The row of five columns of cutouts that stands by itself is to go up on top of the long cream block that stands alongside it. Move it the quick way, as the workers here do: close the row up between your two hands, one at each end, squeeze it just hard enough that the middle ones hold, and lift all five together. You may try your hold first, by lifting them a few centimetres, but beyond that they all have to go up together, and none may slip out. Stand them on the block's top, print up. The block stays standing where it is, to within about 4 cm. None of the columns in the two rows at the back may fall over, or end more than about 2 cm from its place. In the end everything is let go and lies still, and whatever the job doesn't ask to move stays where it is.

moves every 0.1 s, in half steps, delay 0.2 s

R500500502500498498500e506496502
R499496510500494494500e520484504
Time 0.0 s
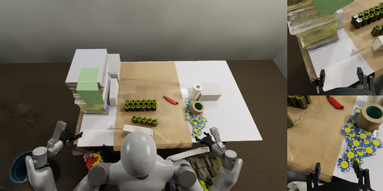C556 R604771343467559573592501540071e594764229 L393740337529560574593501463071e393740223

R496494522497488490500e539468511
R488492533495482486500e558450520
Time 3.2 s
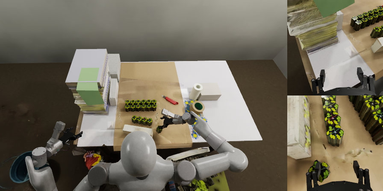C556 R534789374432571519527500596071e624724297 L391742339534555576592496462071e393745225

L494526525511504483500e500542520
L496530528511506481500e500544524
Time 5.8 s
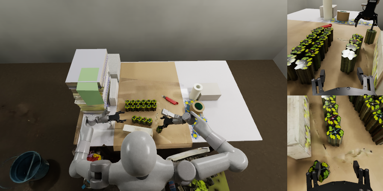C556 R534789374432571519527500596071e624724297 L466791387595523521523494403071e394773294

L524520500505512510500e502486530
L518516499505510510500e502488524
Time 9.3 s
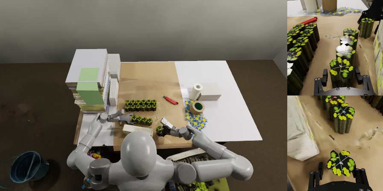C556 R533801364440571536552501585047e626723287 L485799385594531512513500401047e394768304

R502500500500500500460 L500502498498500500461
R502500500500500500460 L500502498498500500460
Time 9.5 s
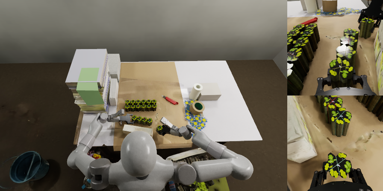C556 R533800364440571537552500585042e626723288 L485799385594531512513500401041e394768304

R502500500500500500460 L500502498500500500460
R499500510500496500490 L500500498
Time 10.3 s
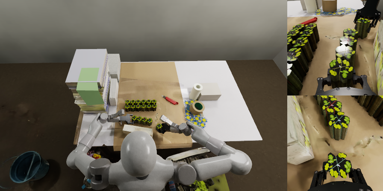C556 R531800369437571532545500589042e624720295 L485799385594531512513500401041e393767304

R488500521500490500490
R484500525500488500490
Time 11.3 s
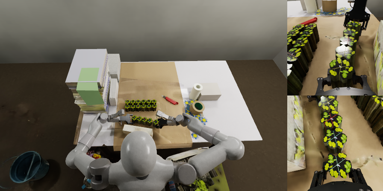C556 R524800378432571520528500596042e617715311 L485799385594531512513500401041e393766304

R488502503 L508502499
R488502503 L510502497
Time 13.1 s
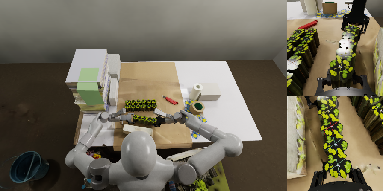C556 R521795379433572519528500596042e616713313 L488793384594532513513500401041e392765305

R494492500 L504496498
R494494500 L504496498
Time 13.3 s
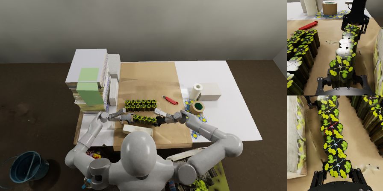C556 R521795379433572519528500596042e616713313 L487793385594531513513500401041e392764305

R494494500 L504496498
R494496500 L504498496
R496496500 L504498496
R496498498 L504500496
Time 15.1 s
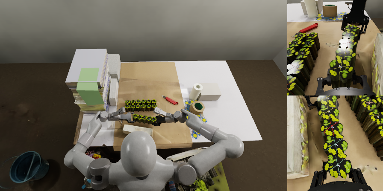C556 R520790378433572519528500596042e616712311 L487788384594531513513500401041e391763304

R491468491e509512487 L499470488
R491472489 L499472488
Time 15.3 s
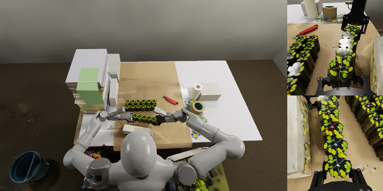C556 R520787377433572519528500596042e617712310 L487785383594531513513500401041e390762304

R489472485 L497474486
R489472485 L497472486
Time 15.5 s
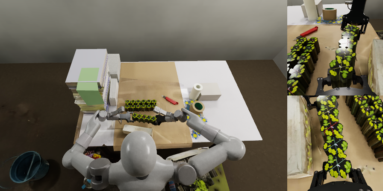C556 R520784376433572519528500596042e618713308 L486782382594531513513500401041e389761303

R489472485 L497474484
R489474485 L495474482
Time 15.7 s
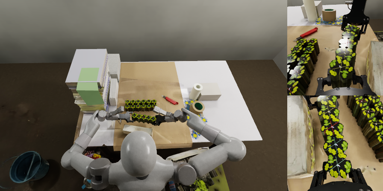C556 R518781374433572519528501596042e619713307 L485779380594531513513500401041e387759302

R489474483 L494476478
R489476483 L494478476
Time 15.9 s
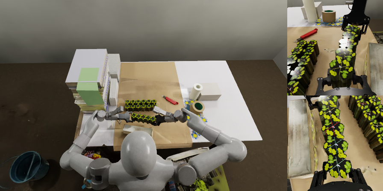C556 R518779373433571519528500596042e619712306 L485777379594532513513500401041e386758301

R489478481502498502490e507512489 L494482476
R488480479e507512489 L494482476
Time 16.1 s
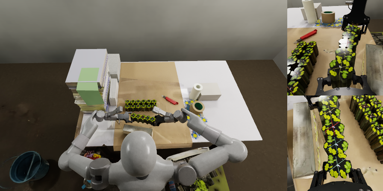C556 R517776371433571519528500596042e620713305 L484774377594531513513501401041e384757299

R486486477 L492486475
R484486475 L492488473
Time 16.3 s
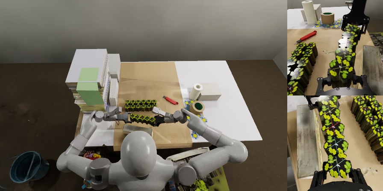C556 R516775369432571519527500596042e620713304 L482773375594531513513501401041e383755297

R486486475 L492488471
R486488475 L492488471
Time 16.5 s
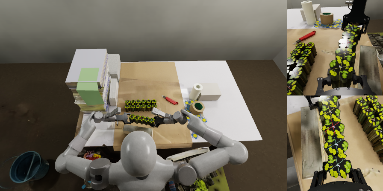C556 R514774367432571519527500596042e620714303 L482772373594532513513500401041e382754295

R491492485 L497494480
R491494485 L497494480
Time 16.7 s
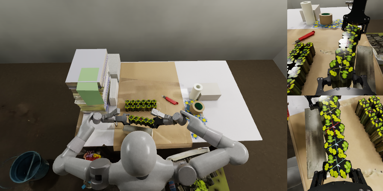C556 R513772364432571519527500596042e621714303 L480771370594532513513500401041e380753293

R489494481 L494494474
R489494485 L497496480
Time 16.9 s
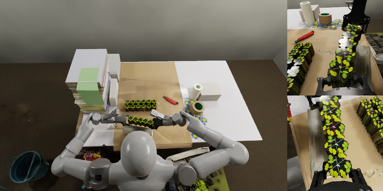C556 R512772363432571519527500596042e621714302 L479770369594532513513500401041e379751291

R491496485 L497498482500500498490
R489496483 L496498478
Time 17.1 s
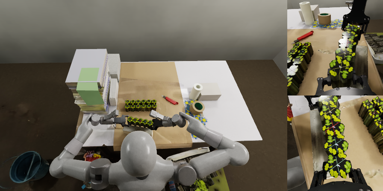C556 R512772362432571519527500596042e621714302 L479770368594532513513500401041e378750290

R489498483 L496498478
R491500485 L496500478
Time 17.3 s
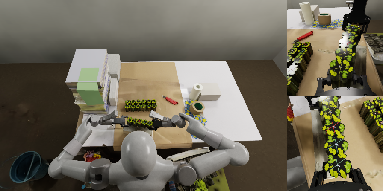C556 R511772360432571519527500596042e621714302 L478770366594531514514500401041e377749288

R491500485 L496500478
R491500485 L498500480
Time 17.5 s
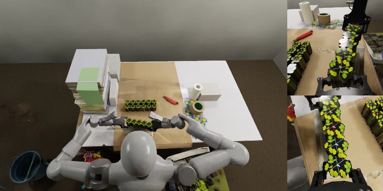C556 R510772358432571519527500596042e621714302 L477770365594531514514501401041e377748286

R493500488e502512502 L499500484
R493504490e500512502 L499502486
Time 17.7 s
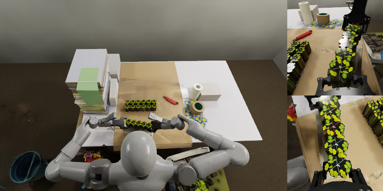C556 R509772357432571519527500596042e621714301 L476770363594531514514501401041e376746285

R493506490 L499506486
R493506490 L501506486
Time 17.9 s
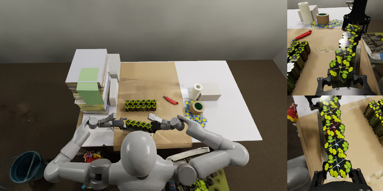C556 R509772356432571519527499596042e621715301 L476770362594531514514501401041e376746284

R493506490 L499504486
R495504492 L499504486
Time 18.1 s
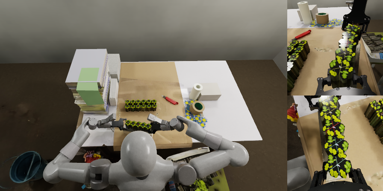C556 R508773355432571519527499596042e622715301 L475771361594531514514501401041e375745283

R495504492 L501502488
R496506496 L503504492
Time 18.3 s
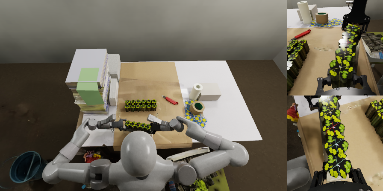C556 R508773354432571519527499596042e622715301 L475771360594531514514501401041e375744282

R496508496 L503506492
R496508496 L503506492
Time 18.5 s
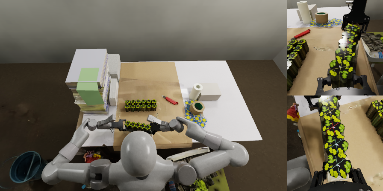C556 R508773354432571520527499596042e622716301 L475772360594531514514500401041e375744282

R496508494 L503506492
R496508494498498500490 L503506492
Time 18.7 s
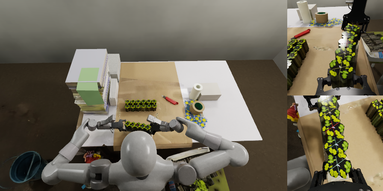C556 R508774354432571520527499596042e622716301 L474772360594531514514501401041e375744282

R496508494 L503506492
R496508494 L503506492
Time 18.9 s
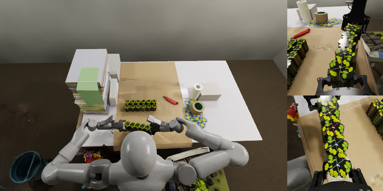C556 R507774354432571519527500596042e621716302 L474773359594531514514501401041e375744281

R498508496 L503506492
R498508494 L503506492
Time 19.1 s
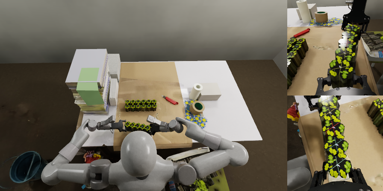C556 R507775354432571519527500596042e621716302 L474773359594531514514501401041e375744281

R496506496 L504504494
R498506496 L504504494
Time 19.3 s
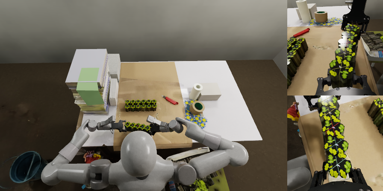C556 R507775353432571519527500596042e621716302 L474774359594531514514501401041e375744281

R498506498 L504504494
R498506498 L504504494
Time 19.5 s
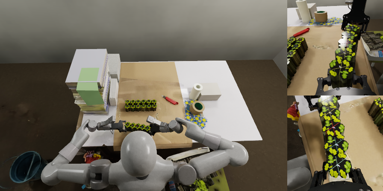C556 R507776353432571519527500596042e621716302 L474774359594531514514501401041e375744281

R498506496 L504504496
R498506496 L504504496
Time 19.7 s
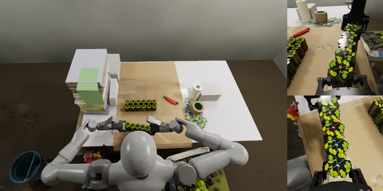C556 R507776354432571519527500596042e621716302 L474774359594531514514501401041e375744281

R498506496 L504504494
R498504496 L504504494
R498504494 L504504496
R498504494 L504504496
R498504494 L504504494
R496504494 L504504494
R496504494 L504504496
R498504494 L504504496
R498504494 L504504494
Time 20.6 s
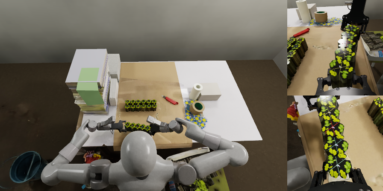C556 R507776354432571519527500596042e621716302 L474774359594531514514501401041e375744281

R498504494 L504504494
R498504494 L504504494
R498506494 L502504496
R500508494 L502504496
R500508494500498500529 L500504494498500500531
R502506494498498500529 L500504494498500500531
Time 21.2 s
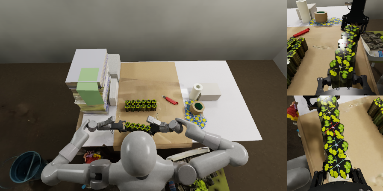C556 R507776354432571519527499596042e621716302 L474774359594531514514501401041e375744281

R506504494498500500525 L496504496498500500527
R510504501500502498508 L490504501498500500509
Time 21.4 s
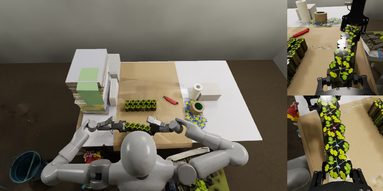C556 R507776352431570518525500597066e622716302 L475774358594530513513500401066e374744281

R516498499 L480502502
R520494498 L476498502
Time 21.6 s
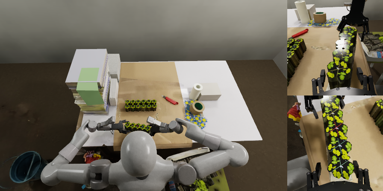C556 R507776352431570519526500597069e622716301 L474774358595530512513500401070e374743280

R520490500 L474498502
R520490500 L476498502
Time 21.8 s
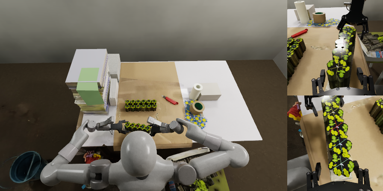C556 R509774352431571518525500597069e623717299 L472773357595530512512499401070e374742280

R518492501 L478498502
R516494501 L480498502
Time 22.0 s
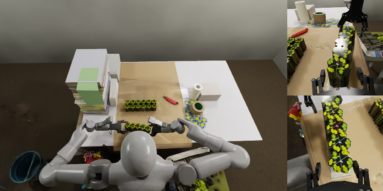C556 R510773351431571518525500597069e623717297 L470773357595530512513499401070e374741279

R516496501 L480500503
R516496501 L482500503
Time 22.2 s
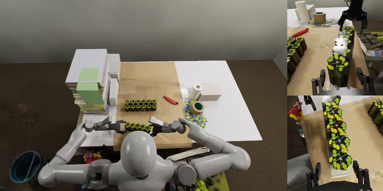C556 R511772351431570518525500597069e624717296 L469772357595530512513499401070e373740278

R514496501 L484500503
R512498501 L484500503
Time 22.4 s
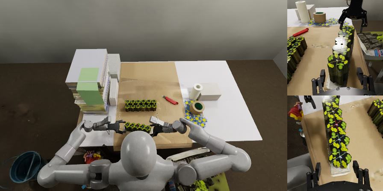C556 R512771351431570518525500597069e624718295 L468772357595530512513499401070e373739278

R512500501 L486500503
R512500501 L486500503
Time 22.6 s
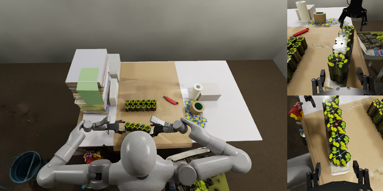C556 R513770351431570518525500597069e624718293 L466772357595530512513499401070e373738277

R510500503 L486502501
R510500503 L488502503
